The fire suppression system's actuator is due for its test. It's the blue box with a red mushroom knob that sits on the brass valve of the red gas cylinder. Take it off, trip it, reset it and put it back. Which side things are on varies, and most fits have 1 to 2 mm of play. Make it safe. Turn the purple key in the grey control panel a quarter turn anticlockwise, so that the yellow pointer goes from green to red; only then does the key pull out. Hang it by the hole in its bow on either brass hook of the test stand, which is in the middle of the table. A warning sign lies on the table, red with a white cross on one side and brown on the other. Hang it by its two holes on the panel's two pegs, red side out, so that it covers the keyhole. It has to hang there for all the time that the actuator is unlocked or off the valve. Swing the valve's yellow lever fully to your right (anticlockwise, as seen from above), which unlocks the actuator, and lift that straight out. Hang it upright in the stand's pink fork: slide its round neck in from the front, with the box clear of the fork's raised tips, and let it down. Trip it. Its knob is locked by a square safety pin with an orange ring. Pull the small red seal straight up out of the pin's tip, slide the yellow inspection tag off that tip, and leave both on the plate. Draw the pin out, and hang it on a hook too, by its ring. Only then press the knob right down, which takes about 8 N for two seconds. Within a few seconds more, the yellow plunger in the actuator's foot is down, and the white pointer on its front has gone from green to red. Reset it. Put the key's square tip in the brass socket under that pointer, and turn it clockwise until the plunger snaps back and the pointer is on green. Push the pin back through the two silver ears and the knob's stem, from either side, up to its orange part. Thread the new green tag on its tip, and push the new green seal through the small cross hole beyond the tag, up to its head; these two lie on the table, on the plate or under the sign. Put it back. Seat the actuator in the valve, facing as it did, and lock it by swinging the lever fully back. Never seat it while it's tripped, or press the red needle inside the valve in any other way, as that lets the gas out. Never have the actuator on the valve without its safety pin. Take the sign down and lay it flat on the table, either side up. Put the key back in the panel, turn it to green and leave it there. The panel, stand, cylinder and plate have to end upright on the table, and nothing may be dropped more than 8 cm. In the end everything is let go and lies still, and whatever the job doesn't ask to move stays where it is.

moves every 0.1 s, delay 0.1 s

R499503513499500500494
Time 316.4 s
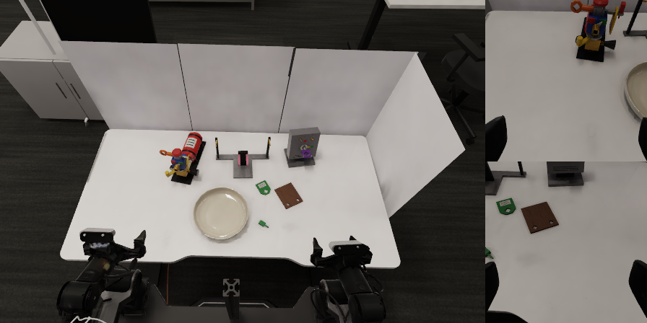C556 R566702322496553585600501504100 L417697324508556582600496494100

R499505526498500500494
R498507538497500499485
R498507544498500499488
R499507547498501498494
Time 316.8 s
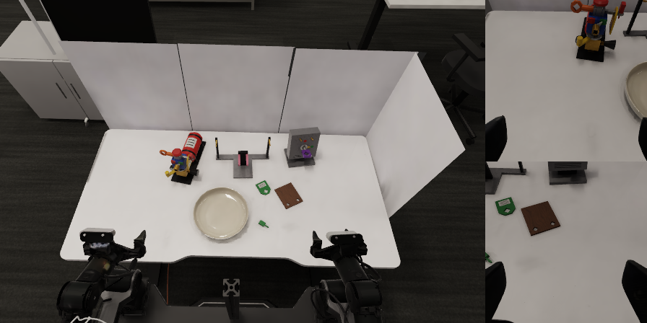C556 R565704329495556583600502504086 L417697324508556582600496494100

R500504534
R500504534500501498488
R500507537500501498488
R500509544500501498494
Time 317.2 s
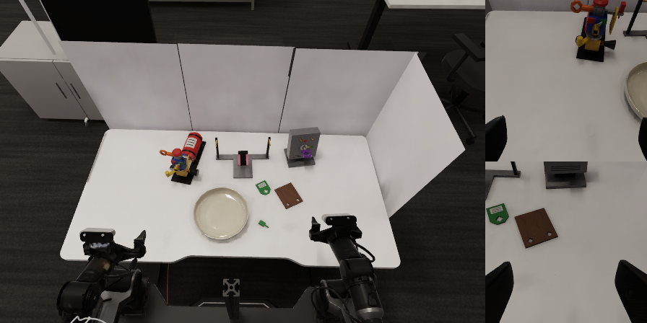C556 R566706341497559581600501503075 L417697324508556582600496494100

R499505534
R498504535502499499489
R498503539502499499489
R498504546502499499494
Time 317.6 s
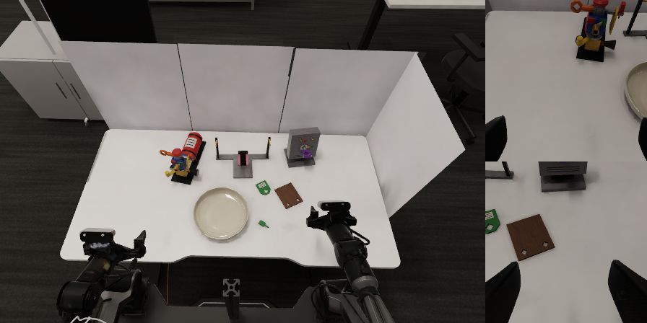C556 R565710352498560580600500503064 L417697324508556582600496494100

R500501536503499499500
R500502537504499499489
R500505539503499499489
R499504546504498500494
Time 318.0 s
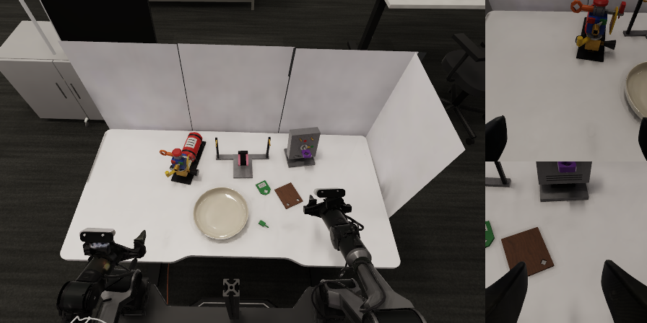C556 R565713363498560580600500503054 L417697324508556582600496494100

R500503536503498500500
R499503536504498500500
R499505539504498500500
R499508545505498500500
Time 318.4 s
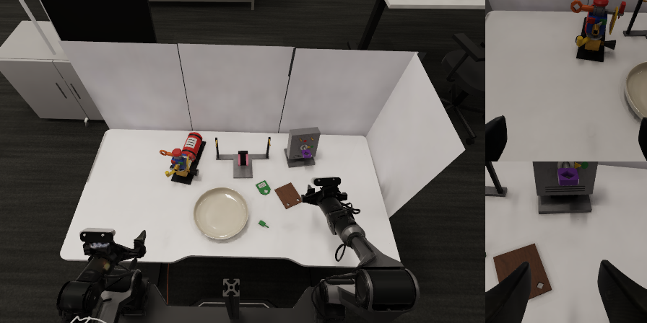C556 R565717375496560580600499505051 L417697324508556582600496494100

R500505535504499501500
R500505535505498501500
R501506538505498501500
R500508545506497501500
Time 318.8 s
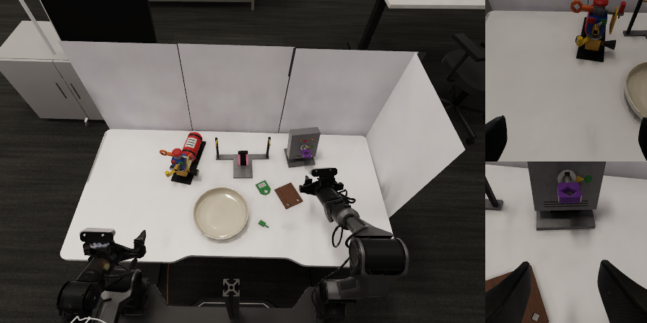C556 R565720386494558582600500507051 L417697324508556582600496494100

R500505535505498501500
R500504531505498501500
R500504529504498501500
R500505528504498501500
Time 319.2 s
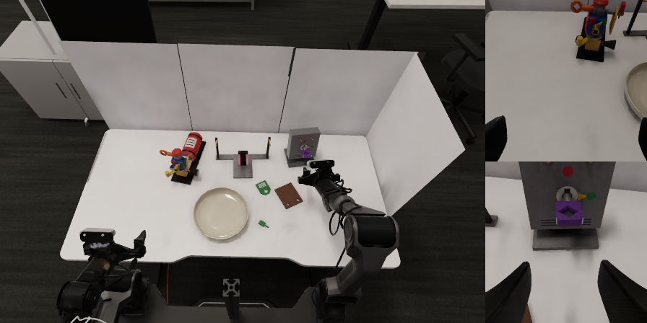C556 R565723397492554584600501509051 L417697324508556582600496494100

R500504525504498501500
R500503520504498501500
R501501517503498501500
R501501515503499500500
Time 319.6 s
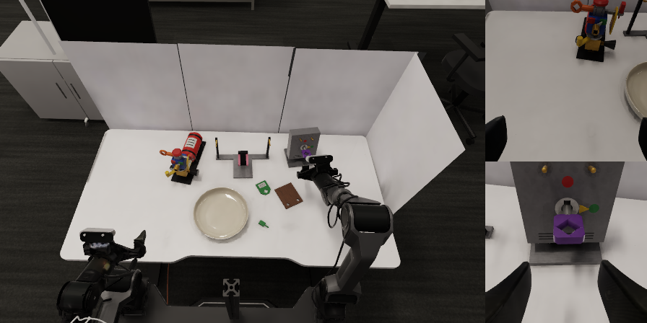C556 R565725404490552585599501511051 L417697324508556582600496494100

R501501514
R500500513503499500500
R500500512503499500500
R500500512503499501500
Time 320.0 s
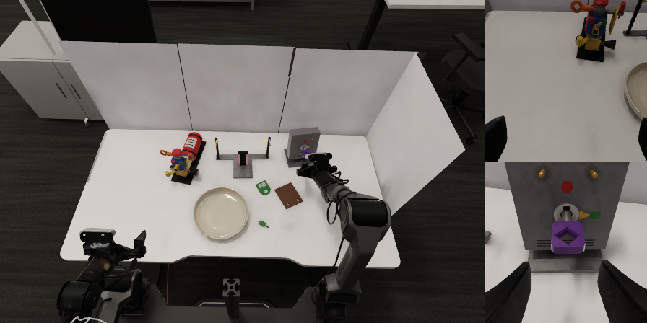C556 R565726407489551585599502511051 L417697324508556582600496494100

R501499510
R501499507
R501498504
R501498504
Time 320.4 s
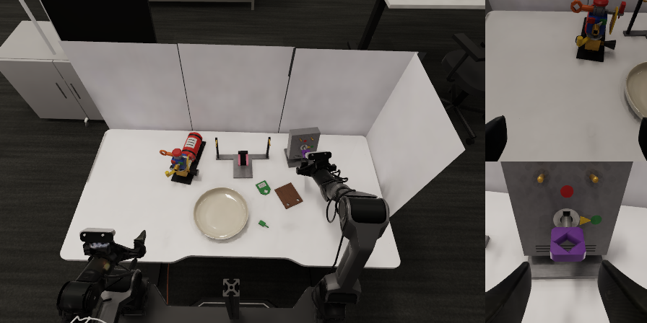C556 R565727409489550586599502512051 L417697324508556582600496494100

R501498503
R501498503
R501499503
R501499502
hold
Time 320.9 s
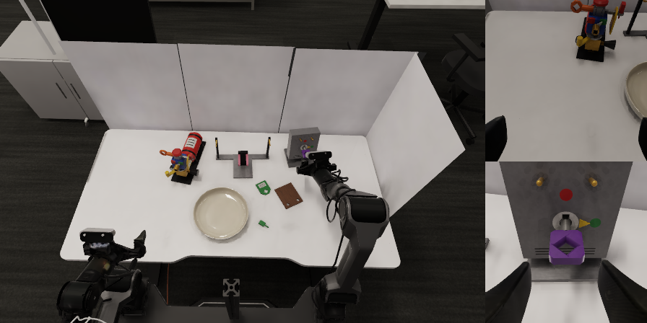C556 R565726410489549586599502512051 L417697324508556582600496494100

hold
hold
hold
R498503506
R497506513499499499500
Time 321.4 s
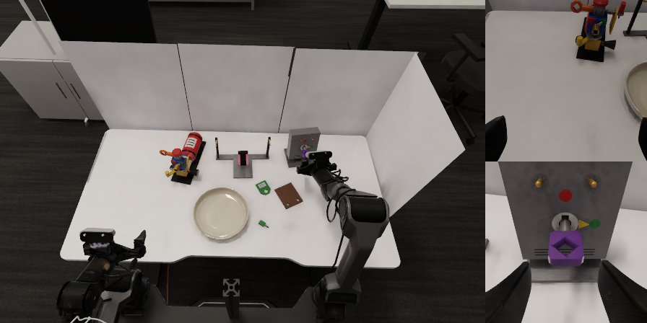C556 R566726410489549586599502512051 L417697324508556582600496494100

R496508517
R496508515
R496509510
R496509507
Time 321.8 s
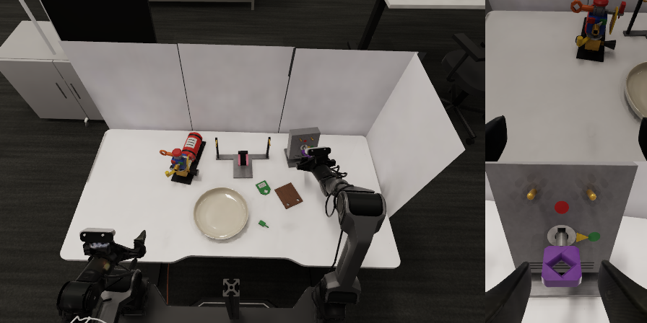C556 R566728416489548587599501512051 L417697324508556582600496494100

R496509506
R496508506
R497507504
R496507504
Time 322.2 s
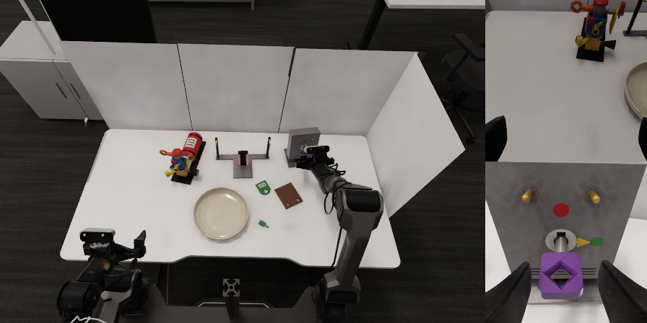C556 R566729418488548587599501513051 L417697324508556582600496494100

R496507504
R496507504
R497506502
R497505500
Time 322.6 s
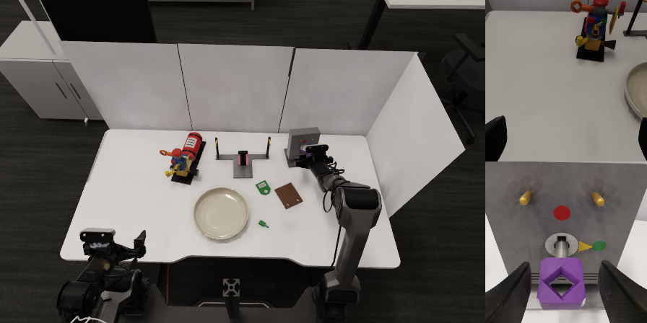C556 R565730420488548587599501513051 L417697324508556582600496494100

R497504498
R497504498
R497504498
R498504498
R498503498
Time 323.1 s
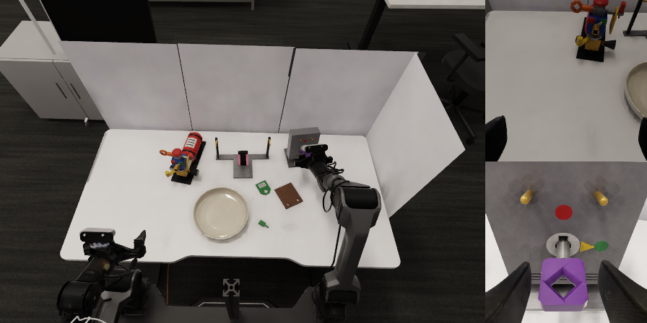C556 R565731420488549586599501513051 L417697324508556582600496494100

R499502499
hold
hold
hold
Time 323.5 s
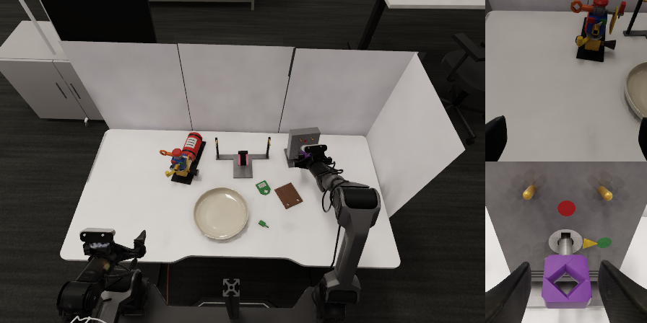C556 R564731420488550586599501513051 L417697324508556582600496494100

R500500500500500500473
R500500500500500500473
R500500500500500500486
R500500500500500500493
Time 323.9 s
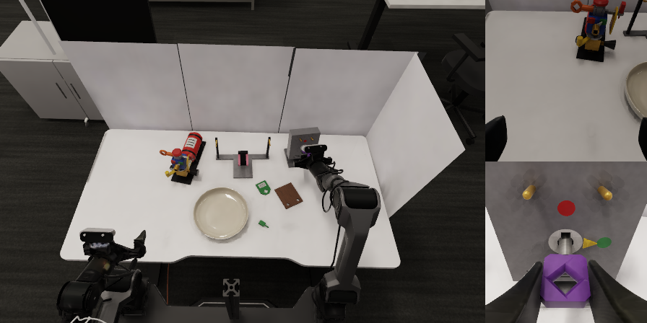C556 R564731420488550586599501513032 L417697324508556582600496494100

R500500500500500500493
R500500500500500500493
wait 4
R501499500500499490490
R501498499499497481490
R501498499500495473490
R502498500501493469490
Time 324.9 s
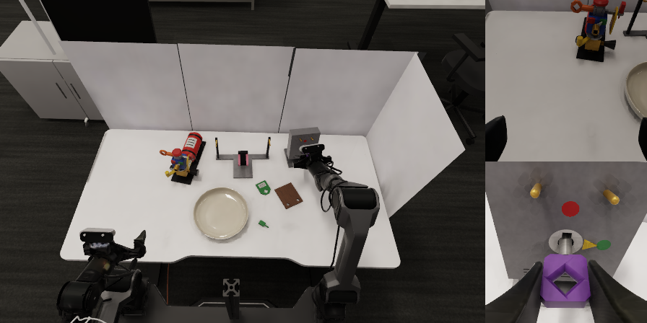C556 R564731420492551585598490515032 L417697324508556582600496494100

R503499499503493467490
R503499499504493466490
R503499499505493466490
R503499499506493465490
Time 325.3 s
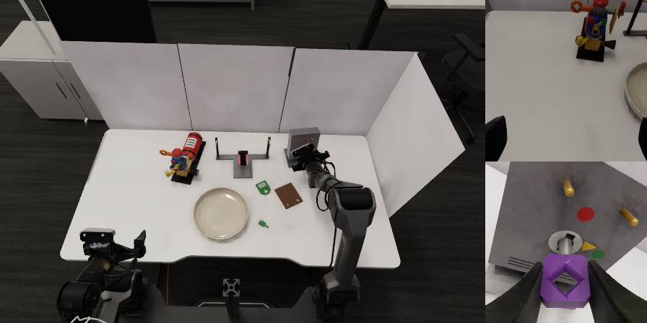C556 R565731420503551586587456523032 L417697324508556582600496494100

R503499499507494465490
R503499499507495465490
R503499499507495465490
R503499499506495464490
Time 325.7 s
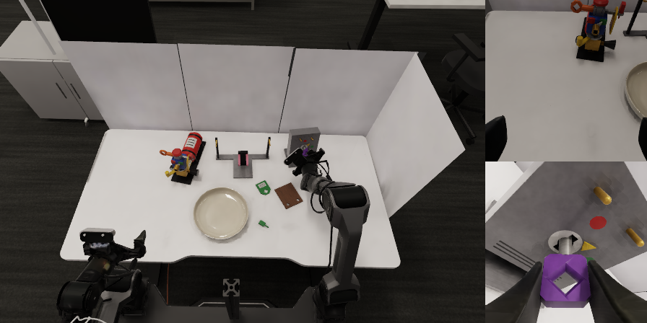C556 R565731420513543589562426526032 L417697324508556582600496494100

R503498499506495464490
R503498499506495464490
R503498499507495465490
R502498499507495465490
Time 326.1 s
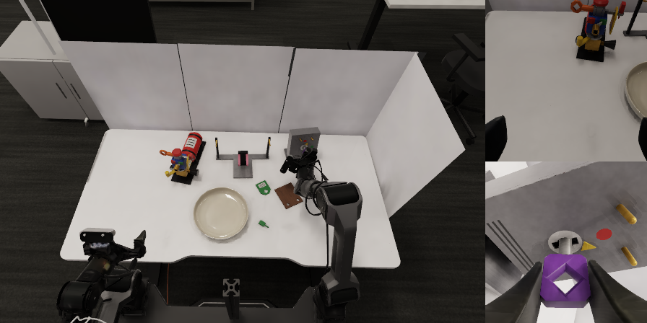C556 R565731420521532592527407526032 L417697324508556582600496494100

R502498499506496469490
R502498499505496472490
R502498499504497482490
R502499499503498491490
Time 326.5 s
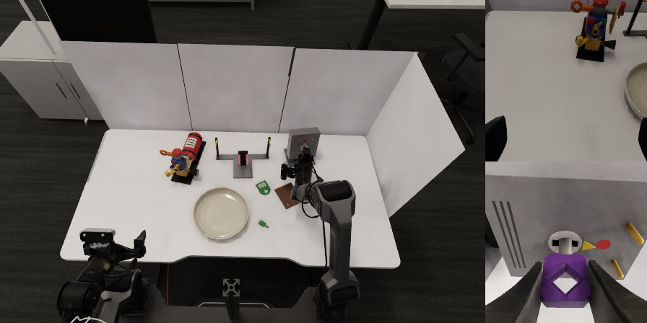C556 R565731420524521595494403523032 L417697324508556582600496494100

R502499499502499496490
R502499499
R502499499
R502499499
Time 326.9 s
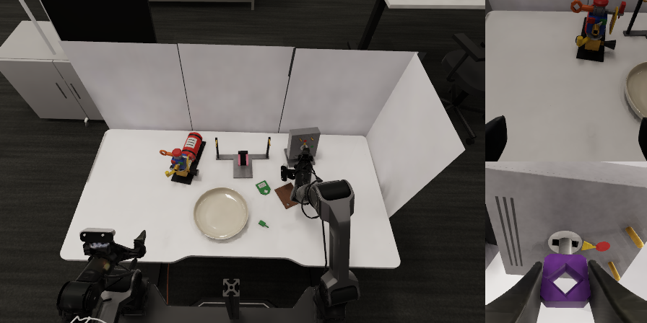C556 R565731420524519595489403522032 L417697324508556582600496494100

R501499499
R501499499
R501499499
hold
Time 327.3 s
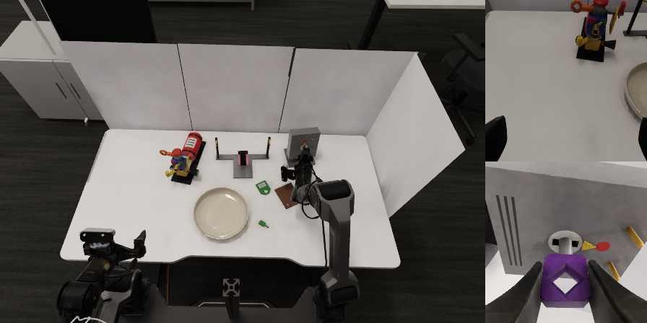C556 R565731420524518596488403521032 L417697324508556582600496494100

hold
R502499495499501506490
R504499491498502511490
R505499487498502510490
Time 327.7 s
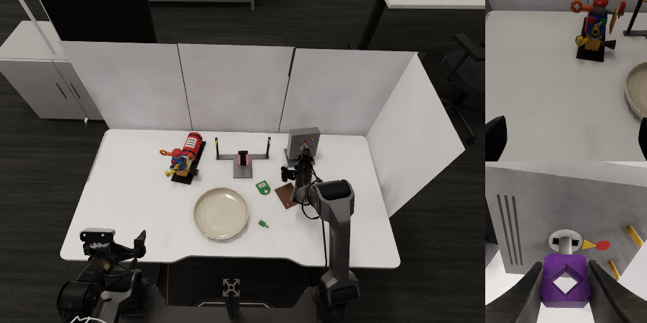C556 R565731419523518596489403521032 L417697324508556582600496494100

R505498485498501507490
R504498484498501504490
R503497483499500503490
R501495482499499503490
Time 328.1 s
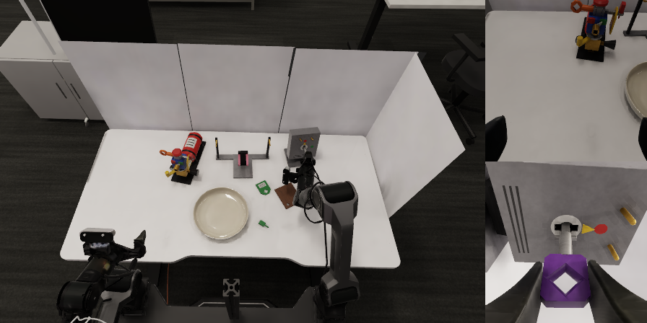C556 R566730415523520595495403522032 L417697324508556582600496494100

R500494481499498503490
R485484481501489508490
R470473482504481512490
R453463490506472518490
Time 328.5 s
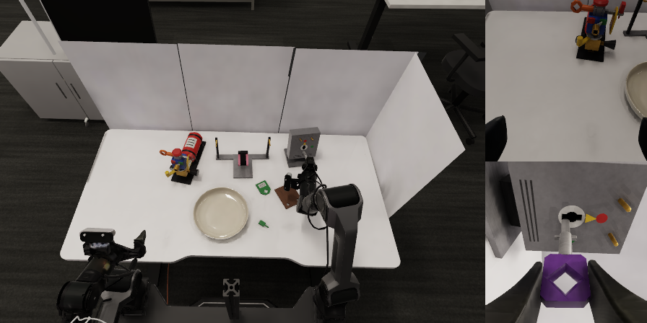C556 R565728408517523596498403523032 L417697324508556582600496494100

R443459498507467520490
R440461505503463520490
R441465508499461517490
R446476510494461509490
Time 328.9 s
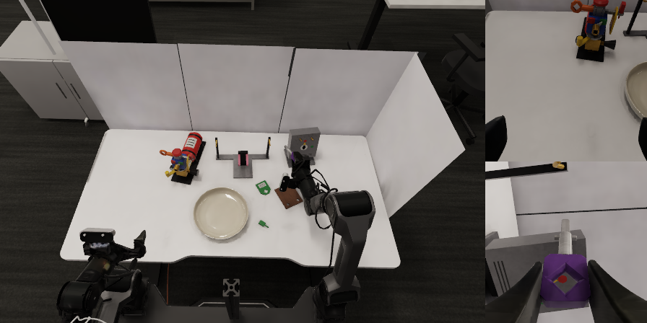C556 R548717408478515596512402518032 L417697324508556582600496494100

R451487509491462502490
R457503509489464492490
R462517511488466485490
R473524514491474484490
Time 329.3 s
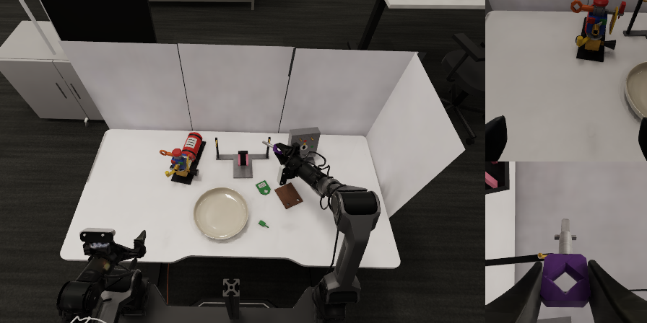C556 R531712411438520576504404529032 L417697324508556582600496494100

R484522517493482486490
R494515516496492492490
R500508515498498496490
R502503511
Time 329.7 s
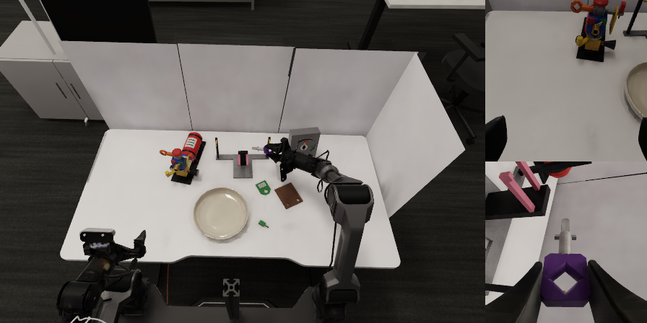C556 R524719415426533558486407535032 L417697324508556582600496494100

R503500509500503499490
R503499508500503499490
R503499507500503499490
R503498507500503499490
R503498507
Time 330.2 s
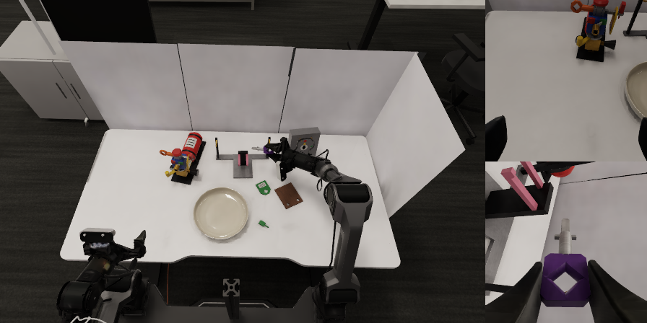C556 R525720416426534558485408535032 L417697324508556582600496494100

R503499506
R501499504
hold
hold
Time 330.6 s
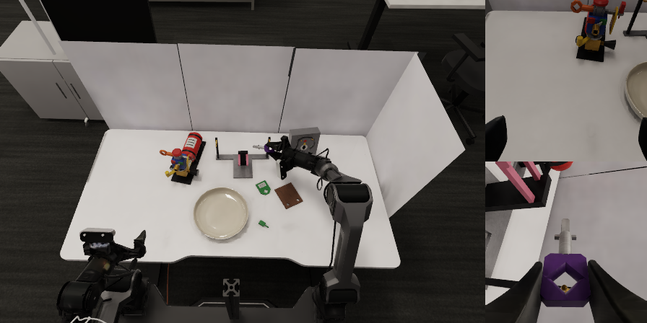C556 R525719417427535559485408535032 L417697324508556582600496494100

hold
hold
R500501503
R501501505
R501501505
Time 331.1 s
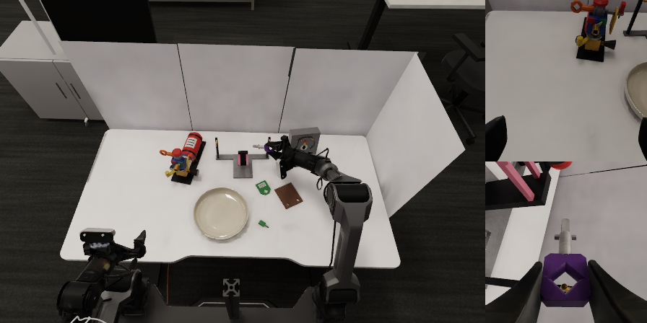C556 R526720418428535560485408536032 L417697324508556582600496494100

R501502506500499500490
R501503507
R501503507
R502503506
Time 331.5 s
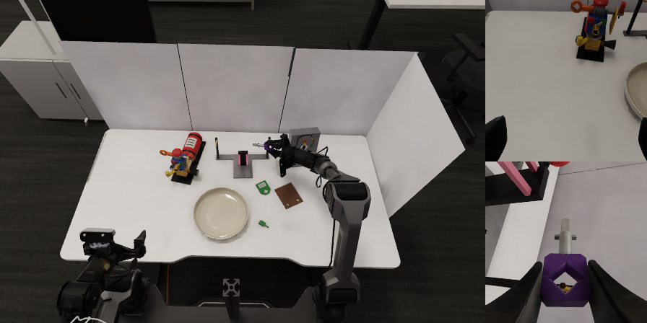C556 R525720420427534559485408536032 L417697324508556582600496494100

R502503506
R502503506
R502503507
R502503507
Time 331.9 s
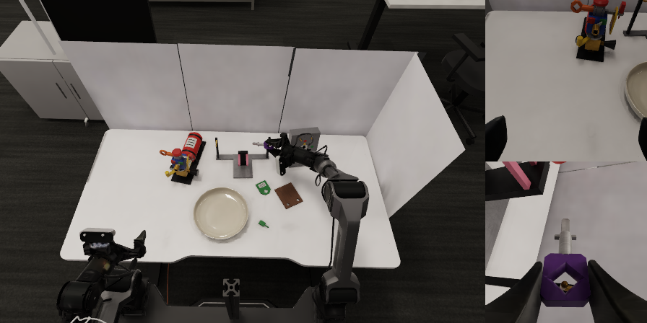C556 R525721422427534559485408536032 L417697324508556582600496494100

R502503506
R501504505
R500505505501499500490
R500504503
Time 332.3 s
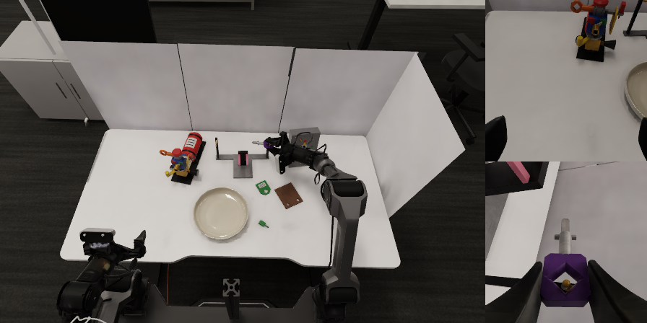C556 R525723424427534559486408536032 L417697324508556582600496494100

R500503501
hold
hold
hold
